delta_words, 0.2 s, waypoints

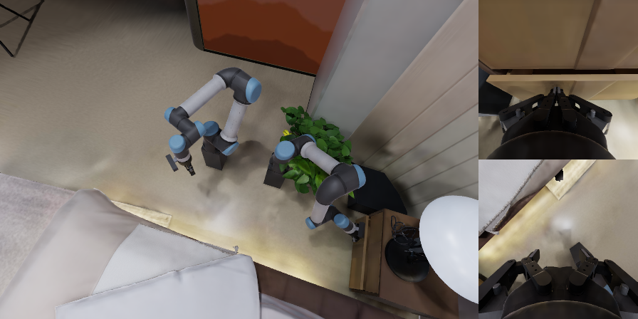R -284 1252 522, 1 100 -1, -53 1 85, 85. L 796 1651 199, 67 70 -23, -32 0 -95, 1. Camera 1629, 0 91 42, 100 0 0

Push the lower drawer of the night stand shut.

R right 0 L right 24 down 2 near 5 tipaway 0 close 1
